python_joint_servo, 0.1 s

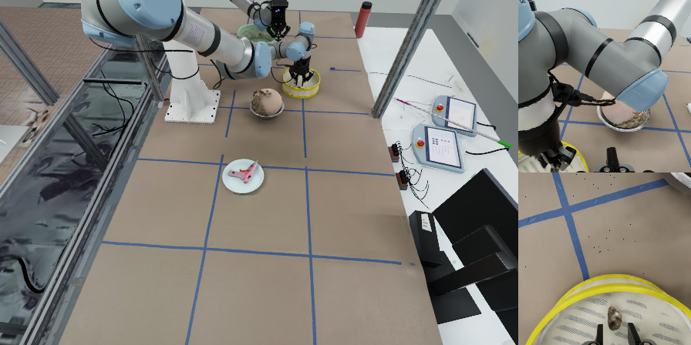R joints 33 -5 25 -67 113 173, 576 158 62, 2 7 -100, -96 27 0, 31. L joints -49 -105 -98 -169 -134 -11, 442 217 260, 6 -79 -61, -100 -7 0, 0. Camera 422 -1139 995, -3 58 -82, 100 6 0
right.servo_j([0.574, -0.091, 0.445, -1.166, 1.971, 3.016])
right.gripper.move(0.031)
left.servo_j([-0.864, -1.834, -1.702, -2.951, -2.347, -0.187])
left.gripper.move(0.000)

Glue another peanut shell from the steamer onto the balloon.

right.servo_j([0.570, -0.085, 0.420, -1.147, 1.969, 3.018])
